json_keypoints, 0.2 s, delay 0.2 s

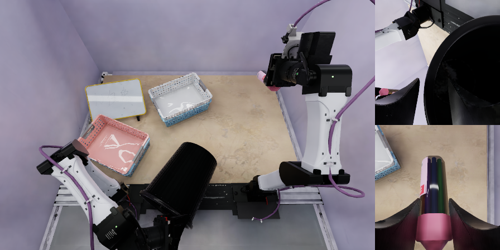R 341 -300 390, 79 1 -61, 1 -100 0, 41. L -102 22 200, 13 -80 -59, 12 60 -79, 42. Camera -110 10 857, 48 -1 -87, 0 -100 0
{"right": {"points": [246.3, -301.1, 463.4, 340.5, -268.9, 389.8, 341.3, -330.3, 389.5]}, "left": {"points": [-117.8, 117.5, 269.9, -98.3, 40.3, 175.0, -105.9, 2.9, 224.2]}}

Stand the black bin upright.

{"right": {"points": [246.2, -301.1, 463.6, 340.8, -289.6, 389.9, 341.0, -309.6, 389.8]}, "left": {"points": [-108.2, 114.6, 272.0, -90.8, 29.6, 186.7, -95.4, 5.4, 219.8]}}
